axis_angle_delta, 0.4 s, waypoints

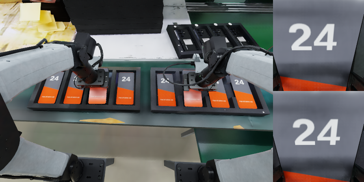R 330 -220 51, 17 3 -99, 2 -100 -2, 78. L 325 195 55, 14 -3 -99, 3 -100 4, 78. Camera 59 8 561, 43 3 -90, 4 -100 -1

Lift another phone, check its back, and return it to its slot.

right position: -0.4 -0.8 -2.2; rotation: -0.19 0.98 0.00 9.9; gripper: 6.8
left position: -0.4 0.4 -2.4; rotation: 0.21 0.98 -0.06 9.4; gripper: 6.8
